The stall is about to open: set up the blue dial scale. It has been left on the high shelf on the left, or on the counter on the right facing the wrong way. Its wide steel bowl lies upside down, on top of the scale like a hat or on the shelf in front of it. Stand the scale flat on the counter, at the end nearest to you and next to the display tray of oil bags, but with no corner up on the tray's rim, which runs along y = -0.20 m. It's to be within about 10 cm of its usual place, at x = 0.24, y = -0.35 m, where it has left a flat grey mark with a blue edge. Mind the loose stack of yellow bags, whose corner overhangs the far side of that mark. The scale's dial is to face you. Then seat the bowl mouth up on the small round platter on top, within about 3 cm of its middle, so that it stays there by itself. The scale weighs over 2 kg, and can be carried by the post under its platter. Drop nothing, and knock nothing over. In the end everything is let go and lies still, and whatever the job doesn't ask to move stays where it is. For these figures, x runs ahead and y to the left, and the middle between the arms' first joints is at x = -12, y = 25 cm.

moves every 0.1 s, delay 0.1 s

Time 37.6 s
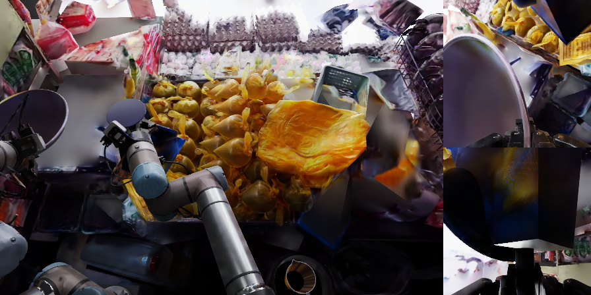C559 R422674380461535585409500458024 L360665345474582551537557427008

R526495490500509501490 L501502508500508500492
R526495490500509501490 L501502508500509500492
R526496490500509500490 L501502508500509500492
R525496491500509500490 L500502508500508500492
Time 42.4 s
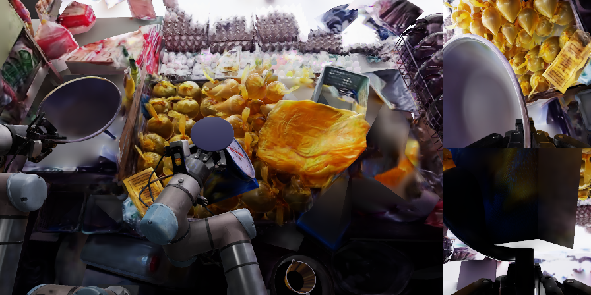C559 R488669355534534587407500537024 L372671362521582553471557423008

R526498490500509500490 L512502502500509500492
R526498490500509500490 L512502502500509500492
R526498490500509500490 L512502502500508500492
R526498490500508500490 L512502501500508500492
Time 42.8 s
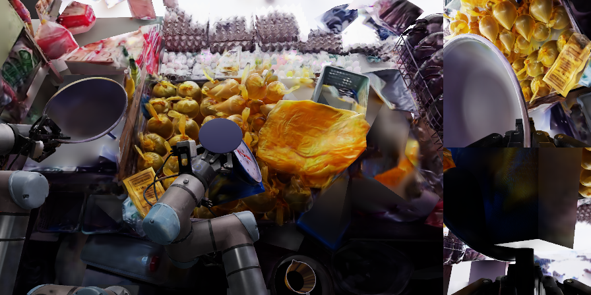C559 R494669353540534585410500543024 L375672362525582551465557426008

R526498490500508500490 L513502501500508500492
R526498490500508500490 L513503501500508500492
R526498490500508500490 L513503502500509500492
R526498490500509500490 L513503502500509500492
